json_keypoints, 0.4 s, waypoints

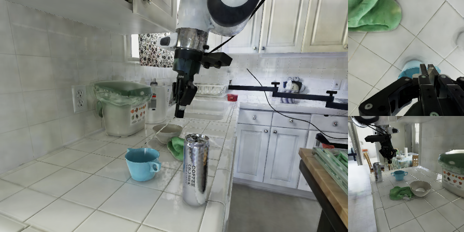R 549 101 180, 11 8 -99, -59 81 0, 4. Camera 405 607 301, 29 -93 -24, -95 -31 2
{"arm": {"points": [536.2, 91.7, 299.4, 556.4, 91.3, 180.5, 542.1, 111.1, 180.5]}}

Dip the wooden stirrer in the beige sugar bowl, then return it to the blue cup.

{"arm": {"points": [544.2, 96.1, 274.8, 563.2, 97.1, 155.9, 551.4, 113.3, 155.9]}}
